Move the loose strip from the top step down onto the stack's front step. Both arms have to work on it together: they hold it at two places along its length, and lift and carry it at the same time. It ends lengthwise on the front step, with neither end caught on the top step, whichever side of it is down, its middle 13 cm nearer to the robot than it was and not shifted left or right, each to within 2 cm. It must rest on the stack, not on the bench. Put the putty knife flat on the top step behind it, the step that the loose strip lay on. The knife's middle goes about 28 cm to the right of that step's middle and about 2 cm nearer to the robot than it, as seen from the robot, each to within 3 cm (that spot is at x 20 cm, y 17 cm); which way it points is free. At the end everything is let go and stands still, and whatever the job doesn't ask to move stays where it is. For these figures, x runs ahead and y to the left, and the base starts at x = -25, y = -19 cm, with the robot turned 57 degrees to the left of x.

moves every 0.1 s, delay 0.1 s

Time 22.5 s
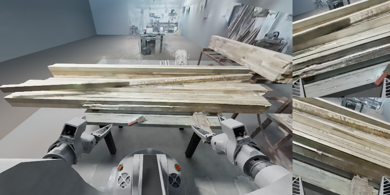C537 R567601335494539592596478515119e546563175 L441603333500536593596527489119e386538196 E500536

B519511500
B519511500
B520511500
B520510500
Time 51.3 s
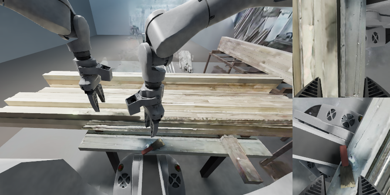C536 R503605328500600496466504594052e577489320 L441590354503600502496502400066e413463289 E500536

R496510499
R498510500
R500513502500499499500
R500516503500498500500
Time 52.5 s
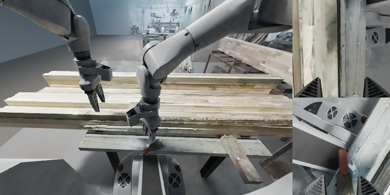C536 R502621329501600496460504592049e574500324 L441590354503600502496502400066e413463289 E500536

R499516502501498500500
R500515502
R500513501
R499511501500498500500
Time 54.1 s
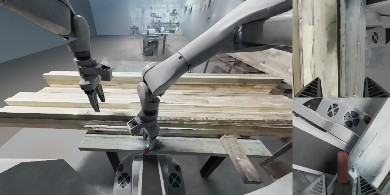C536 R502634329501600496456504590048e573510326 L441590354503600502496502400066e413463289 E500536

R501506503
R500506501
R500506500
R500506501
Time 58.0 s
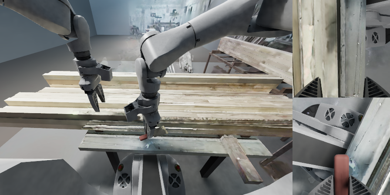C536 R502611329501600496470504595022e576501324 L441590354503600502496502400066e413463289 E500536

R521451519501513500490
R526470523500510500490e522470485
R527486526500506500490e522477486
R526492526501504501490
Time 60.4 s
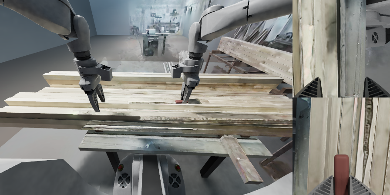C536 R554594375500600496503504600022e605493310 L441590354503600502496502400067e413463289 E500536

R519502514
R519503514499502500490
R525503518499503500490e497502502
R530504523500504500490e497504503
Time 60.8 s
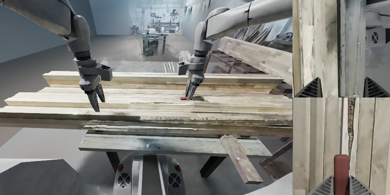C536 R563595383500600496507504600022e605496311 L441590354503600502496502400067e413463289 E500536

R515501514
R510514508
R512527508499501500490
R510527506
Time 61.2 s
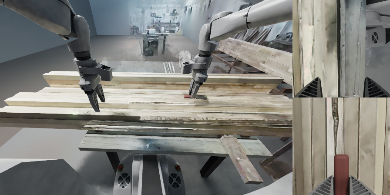C536 R570597389499600496510504599022e605498312 L441590354503600502496502400067e413463289 E500536

R505522501
R501512499500499500524e498499501
R501505499500499500524e498496500
R498498502501499500522
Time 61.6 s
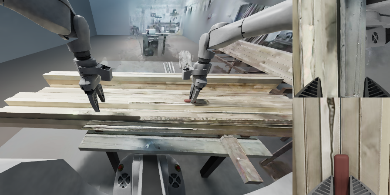C536 R572605389500600495511505599032e604501313 L441590354503600502496502400067e413463289 E500536

R498498502
hold
hold
hold
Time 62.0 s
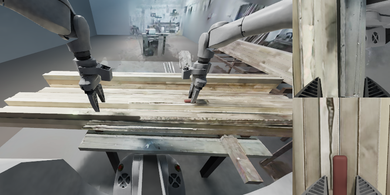C536 R572604390500600496510504599043e604500313 L441590354503600502496502400067e413463289 E500536

R500489500500500500508
R500477500500500500508
R500465497500500500514
R500459495500500500511
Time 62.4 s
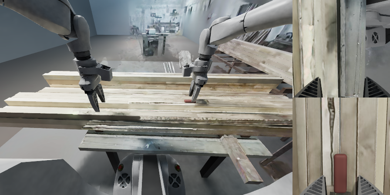C536 R572599389500600496510504599051e604497312 L441590354503600502496502400067e413463289 E500536

R500459487500500500513
R501463481500501500509
R500470478500501500509
R500475479500501500506e506473481
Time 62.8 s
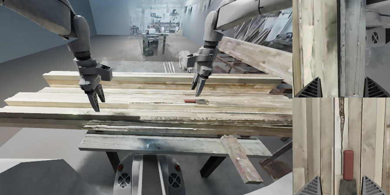C536 R571584384500600496510504599065e606489308 L441590354503600502496502400067e413463289 E500536

R500485487e502481488
R499490500
R498498501
hold
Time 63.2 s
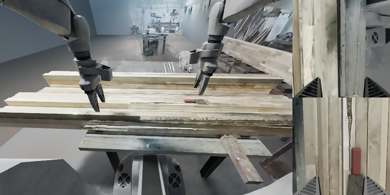C536 R572579380500600495511505599069e607483304 L441590354503600502496502400067e413463289 E500536

hold
hold
hold
hold
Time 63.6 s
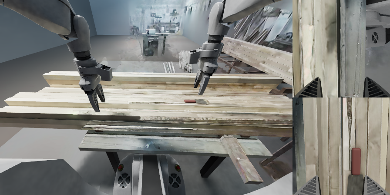C536 R572579380500600495511505599069e607483304 L441590354503600502496502400067e413463289 E500536

hold
hold
hold
hold
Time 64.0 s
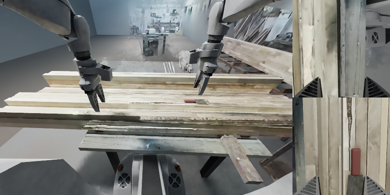C536 R572579380500600496511504599069e607483304 L441590354503600502496502400067e413463289 E500536

hold
hold
hold
hold
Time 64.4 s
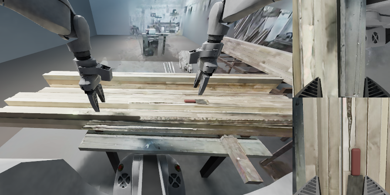C536 R572579380500600496511504599069e607483304 L441590354503600502496502400067e413463289 E500536

done
